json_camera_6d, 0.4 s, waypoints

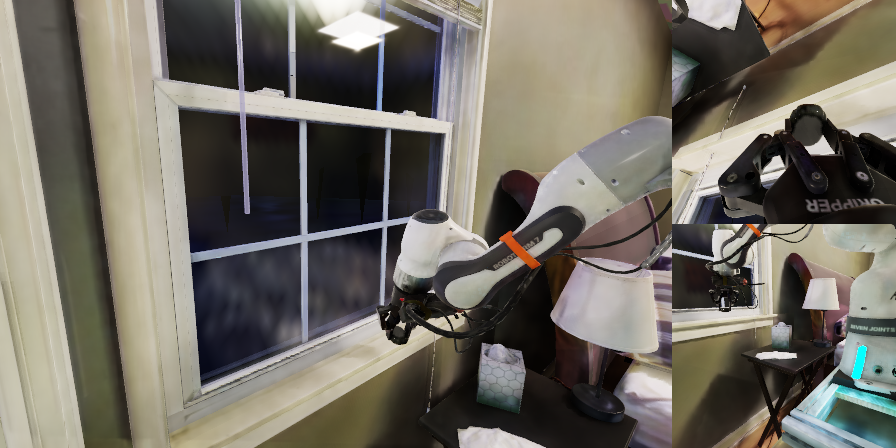R 158 279 826, -10 86 49, -97 2 -23, 46. Camera 680, 1 -98 -20
{"arm": {"position": [0.158, 0.279, 0.826], "rotation": [0.207, 0.501, -0.840, -0.973, 0.020, -0.228], "gripper": 0.046}}

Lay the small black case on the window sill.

{"arm": {"position": [0.102, 0.285, 0.827], "rotation": [0.190, 0.477, -0.858, -0.979, 0.029, -0.201], "gripper": 0.007}}
